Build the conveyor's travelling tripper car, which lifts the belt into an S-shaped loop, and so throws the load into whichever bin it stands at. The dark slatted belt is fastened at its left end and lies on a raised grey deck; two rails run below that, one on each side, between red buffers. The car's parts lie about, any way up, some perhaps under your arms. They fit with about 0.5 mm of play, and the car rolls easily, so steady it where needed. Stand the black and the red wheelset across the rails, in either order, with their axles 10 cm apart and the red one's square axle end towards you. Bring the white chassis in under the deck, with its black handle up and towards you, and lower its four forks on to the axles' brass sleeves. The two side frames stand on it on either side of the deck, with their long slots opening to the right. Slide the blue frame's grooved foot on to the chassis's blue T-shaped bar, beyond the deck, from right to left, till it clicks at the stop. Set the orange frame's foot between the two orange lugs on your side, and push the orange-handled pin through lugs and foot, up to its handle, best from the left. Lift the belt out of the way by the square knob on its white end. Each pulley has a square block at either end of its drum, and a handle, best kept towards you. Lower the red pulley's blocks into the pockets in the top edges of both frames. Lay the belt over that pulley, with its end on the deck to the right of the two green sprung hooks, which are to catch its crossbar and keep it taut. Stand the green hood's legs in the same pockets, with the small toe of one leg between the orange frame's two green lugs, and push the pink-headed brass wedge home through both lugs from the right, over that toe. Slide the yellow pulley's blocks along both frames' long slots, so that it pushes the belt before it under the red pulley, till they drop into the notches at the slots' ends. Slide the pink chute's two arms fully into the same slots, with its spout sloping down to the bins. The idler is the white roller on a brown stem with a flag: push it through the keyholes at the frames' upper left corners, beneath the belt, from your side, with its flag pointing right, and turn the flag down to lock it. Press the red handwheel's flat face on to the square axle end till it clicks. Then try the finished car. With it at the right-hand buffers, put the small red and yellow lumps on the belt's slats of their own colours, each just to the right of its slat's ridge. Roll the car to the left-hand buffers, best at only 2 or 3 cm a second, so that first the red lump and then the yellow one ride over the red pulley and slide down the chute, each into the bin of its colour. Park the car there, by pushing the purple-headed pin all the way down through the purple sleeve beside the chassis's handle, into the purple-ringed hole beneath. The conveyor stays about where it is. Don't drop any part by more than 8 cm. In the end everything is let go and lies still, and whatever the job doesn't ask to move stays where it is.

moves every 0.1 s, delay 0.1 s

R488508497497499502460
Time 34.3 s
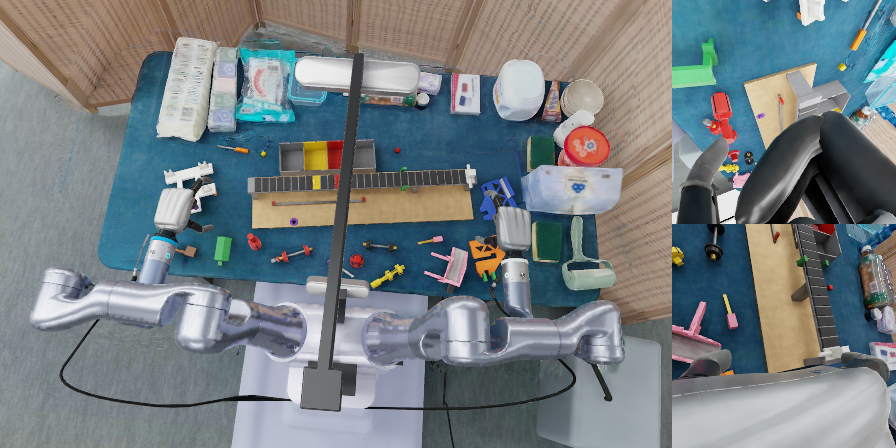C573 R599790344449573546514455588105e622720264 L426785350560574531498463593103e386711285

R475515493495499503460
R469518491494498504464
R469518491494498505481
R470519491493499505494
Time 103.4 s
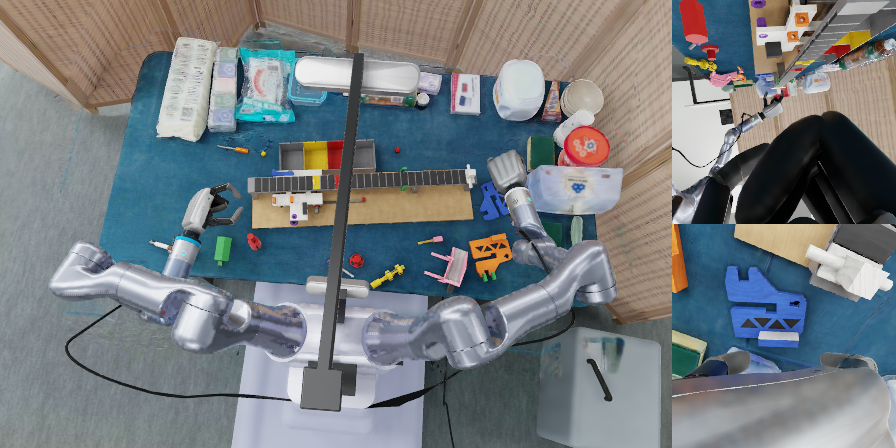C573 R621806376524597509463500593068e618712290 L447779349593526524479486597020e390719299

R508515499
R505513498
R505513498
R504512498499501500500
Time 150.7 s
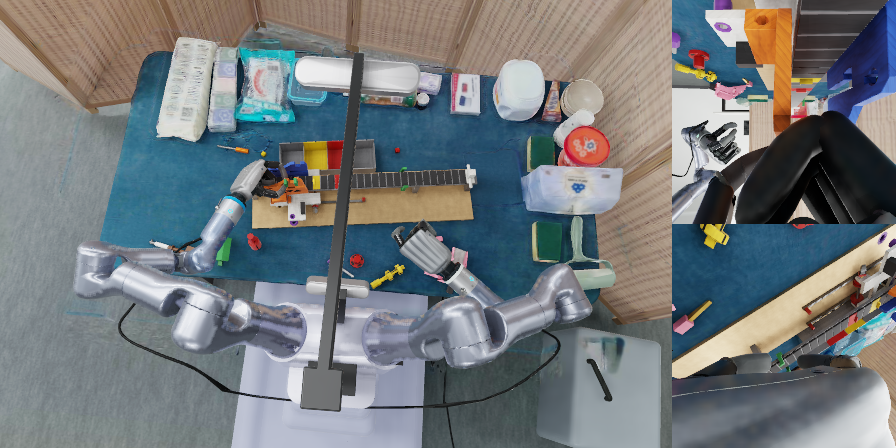C573 R551790335475575561415453523025e615732284 L474788367592538503496500600007e392725301

hold
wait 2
L501503501
L501505502
L501506502
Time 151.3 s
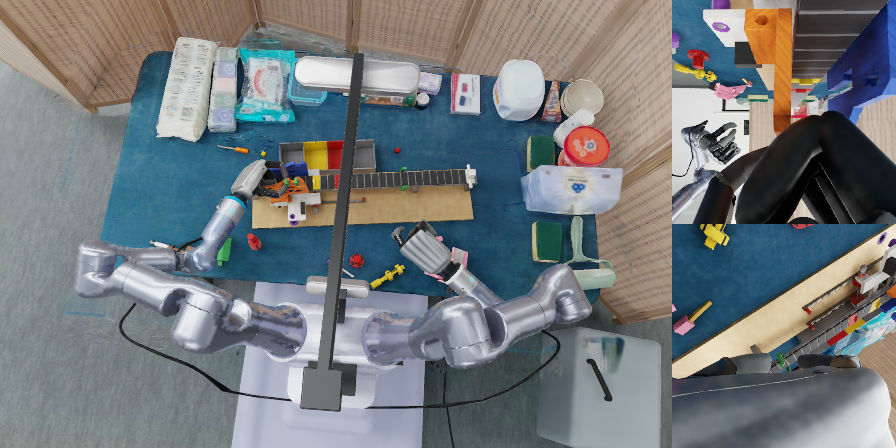C573 R551790334475575561415453523025e615733284 L474789367593538503497500600007e392726301

L500506501
L500504500
L499502500
hold
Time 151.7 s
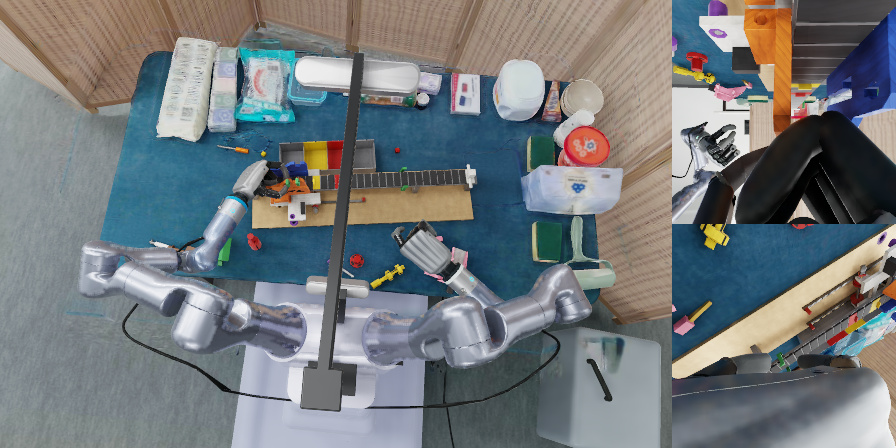C573 R551790334475575561415453523025e615733284 L475790367593537503497500600007e393727301

hold
L496500500
L493500500
L494501500
L496502500
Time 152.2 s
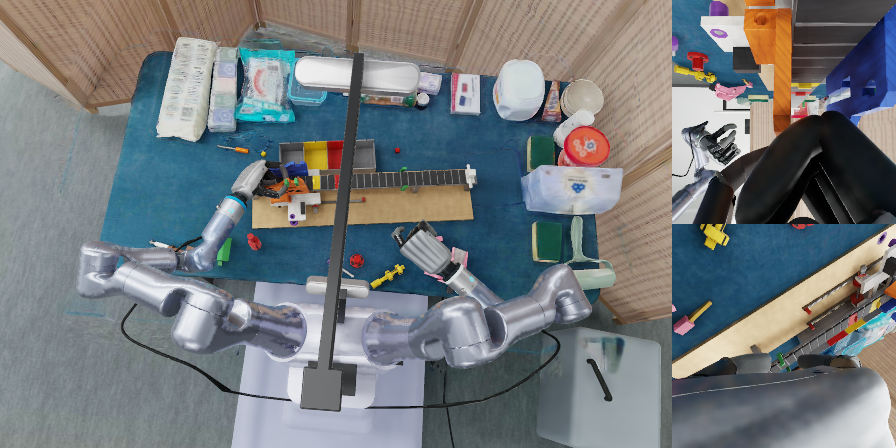C573 R551790334475575561415453523025e615733284 L474790367593537503497500600007e393726301

L498501500
L498501500
L498501500
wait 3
L498500500
L498500500
hold
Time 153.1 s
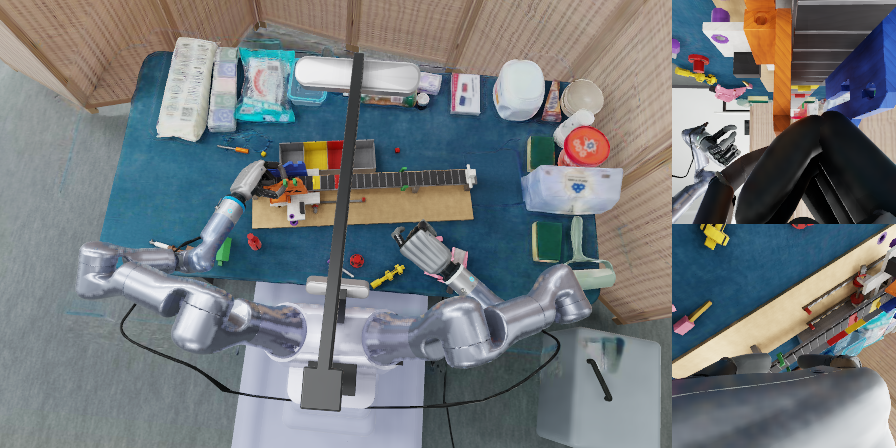C573 R551790334475575561415453523025e615733284 L473790367593538503497500600007e392726301

hold
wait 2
L502502500500501503497
L504503500500501506497
L506502500500500505497
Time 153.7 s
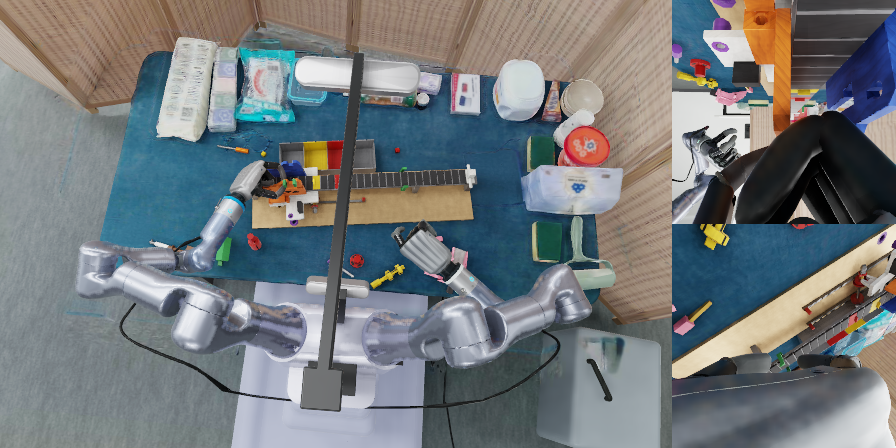C573 R551790334475575561415453523025e615733284 L473792367591541503497500600007e393726302

L507501500500500505497
L508502500500500506497
L507502500500500505497
L504500500
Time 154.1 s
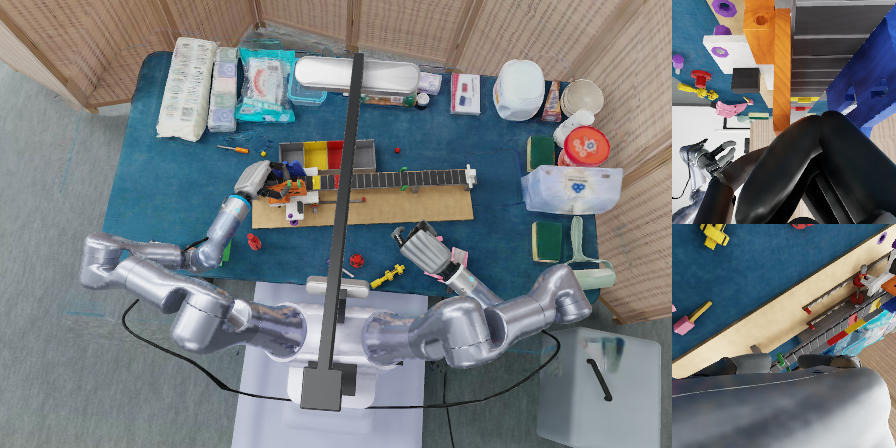C573 R551790334475575561415453523025e615733284 L475793367587549503497499600007e394725305

L502500500
hold
hold
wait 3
L501502500
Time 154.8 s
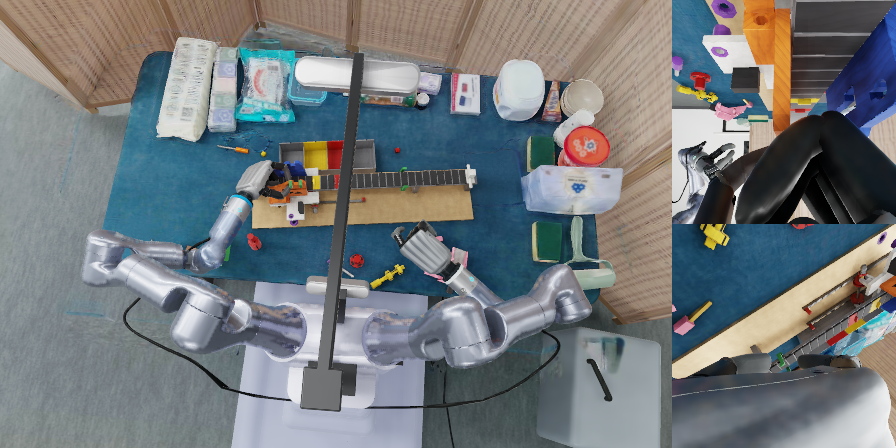C573 R551790334475575561415453523025e615733284 L476793367587550503497499600007e395726306

L501505500
L500507500
L499504500
L499502500
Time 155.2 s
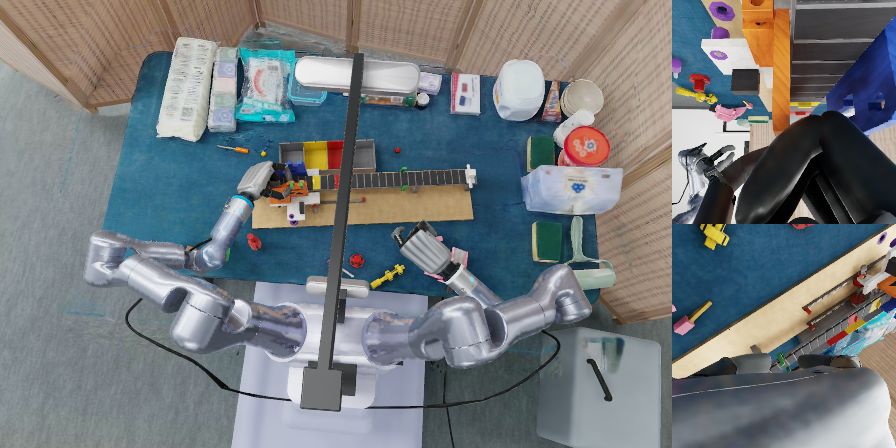C573 R551790334475575561415453523025e615733284 L476794367587550503497499600007e395727306

hold
hold
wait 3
L508501500
L516501500
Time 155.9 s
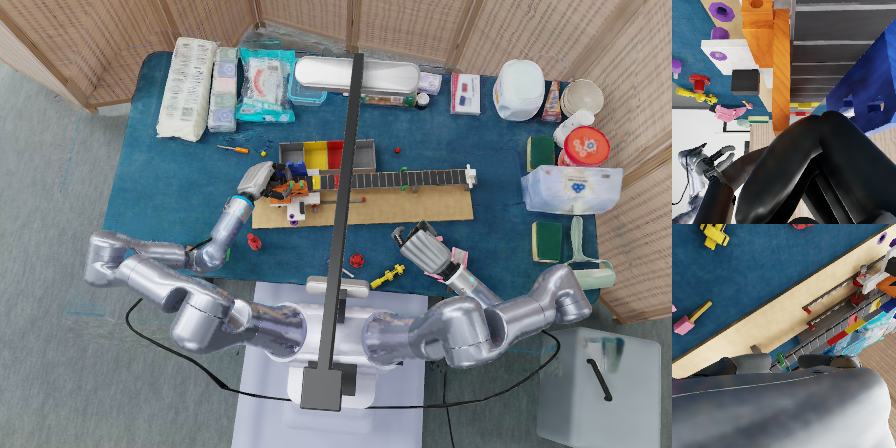C573 R551790334475575561415453523025e615733284 L477795368586551503497499600007e396728307

L523498501
L524498500
L516498500
L513498500
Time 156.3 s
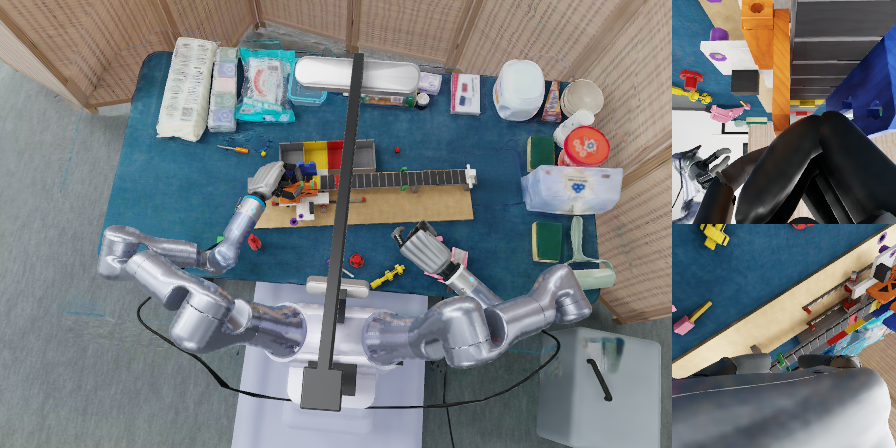C573 R551790334475575561415453523025e615733284 L483795368586551503497499600007e400732310

L513498500
L514498500
L512498500
L511498499
